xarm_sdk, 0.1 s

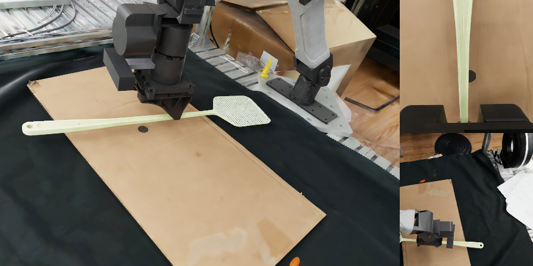R 385 -79 48, 0 -1 -100, -29 -96 1, 8. Camera 797 283 445, -64 -46 -62, -70 67 23
arm.set_servo_cartesian([384.5, -79.2, 48.4, 179.4, -0.3, -17.1])
arm.set_gripper_position(95)

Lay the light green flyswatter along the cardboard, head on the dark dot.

arm.set_servo_cartesian([396.4, -53.6, 61.8, 179.5, -0.4, 5.4])
arm.set_gripper_position(0)
